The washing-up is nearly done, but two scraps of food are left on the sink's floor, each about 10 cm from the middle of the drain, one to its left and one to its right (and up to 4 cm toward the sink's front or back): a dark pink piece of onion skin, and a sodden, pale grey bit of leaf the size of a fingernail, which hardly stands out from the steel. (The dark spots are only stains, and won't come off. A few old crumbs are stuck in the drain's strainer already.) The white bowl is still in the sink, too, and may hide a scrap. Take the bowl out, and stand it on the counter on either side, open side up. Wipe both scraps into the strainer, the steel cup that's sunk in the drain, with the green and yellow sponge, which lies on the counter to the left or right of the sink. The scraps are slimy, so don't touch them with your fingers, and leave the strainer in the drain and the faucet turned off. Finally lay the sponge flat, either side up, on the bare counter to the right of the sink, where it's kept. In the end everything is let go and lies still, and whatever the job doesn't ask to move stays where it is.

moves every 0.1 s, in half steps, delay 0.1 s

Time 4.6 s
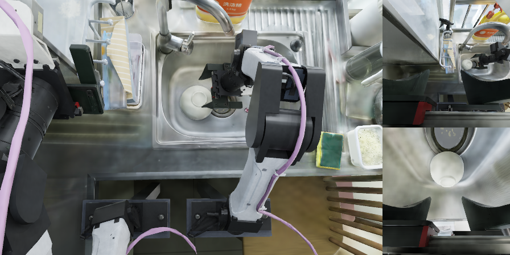C582 R520695303469595495511498401087 L457599285499556583600502500087

hold
hold
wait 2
R496520489497500499492
R489540476493498499492
R487554473491498500488
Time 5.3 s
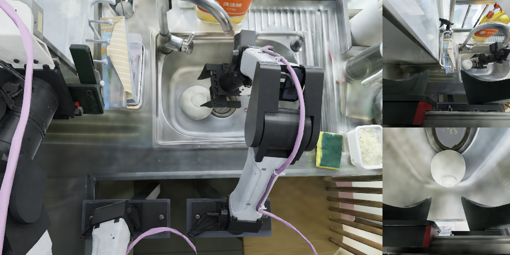C582 R519697303468595495511499401080 L457599285499556583600502500087

R489556476493500499493
R495544491498502501493
R497534499500502500500
R499530503502502499495
R498530504
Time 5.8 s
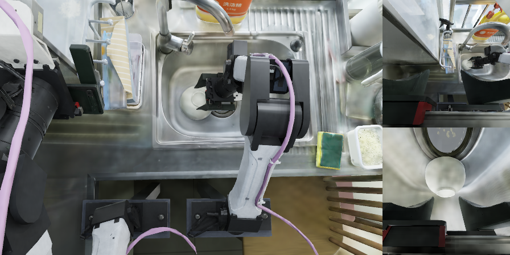C582 R517707302468595495511498401069 L457599285499556583600502500087

R498520501502500499500
R499510498500500500495
R502502499500500500495
hold
R503502498
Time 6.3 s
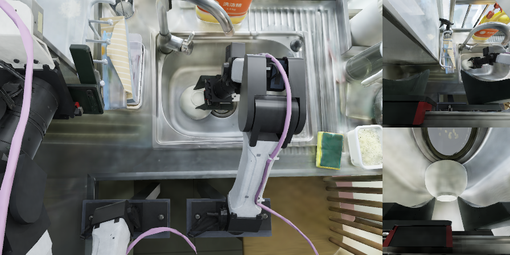C582 R517709302467594495511499401063 L457599285499556583600502500087

R503502498
R503502498
R503502498
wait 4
R502500499500500500492
R502500499500500500492
R502502499499500498493
R503504498
R503502498
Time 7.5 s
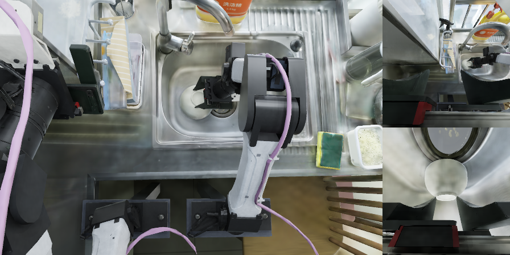C582 R516708302466594495511499401058 L457599285499556583600502500087

R503502498
R504502500501500497490
R504502500
R503502498501500497504
R506504499
R506504499
R506504499
